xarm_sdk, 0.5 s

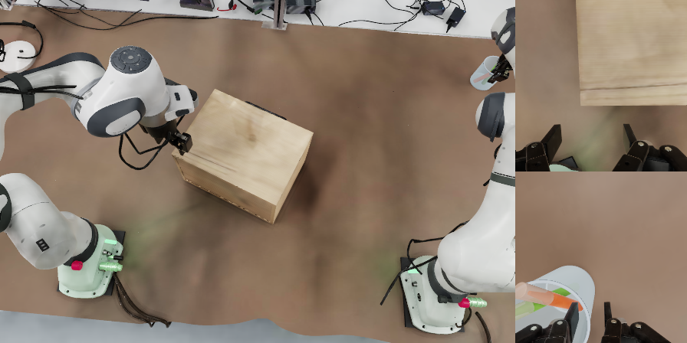R 730 -789 87, 3 -1 -100, -95 33 -3, 32. L 244 262 293, 1 0 -100, -37 -93 0, 70. Camera -174 1 1164, 39 3 -92, 9 -100 1
right.set_servo_cartesian([730.2, -789.3, 87.4, -178.3, -0.2, -109.0])
right.set_gripper_position(313)
left.set_servo_cartesian([244.2, 262.2, 293.4, -179.8, -0.3, -21.4])
left.set_gripper_position(678)

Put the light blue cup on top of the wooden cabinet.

right.set_servo_cartesian([731.6, -789.5, 88.1, -178.3, -0.3, -108.9])
right.set_gripper_position(315)
left.set_servo_cartesian([244.1, 262.2, 293.4, -179.8, -0.2, -21.5])
left.set_gripper_position(680)
